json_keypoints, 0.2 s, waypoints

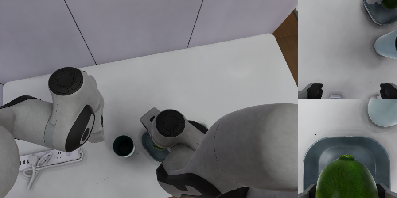R 274 -31 53, -1 0 -100, 87 49 -1, 59. L 389 169 150, 0 0 -100, -100 0 0, 74. Camera 187 39 835, 30 -6 -95, -21 -98 0
{"right": {"points": [274.7, -31.1, 172.7, 239.6, -51.0, 53.0, 308.6, -11.7, 52.5]}, "left": {"points": [388.0, 168.9, 270.1, 341.7, 169.0, 149.9, 435.5, 168.8, 150.4]}}

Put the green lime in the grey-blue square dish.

{"right": {"points": [275.9, -31.8, 166.3, 258.3, -41.2, 46.4, 291.9, -22.2, 46.2]}, "left": {"points": [387.8, 168.9, 270.1, 340.6, 169.0, 149.8, 436.5, 168.7, 150.4]}}
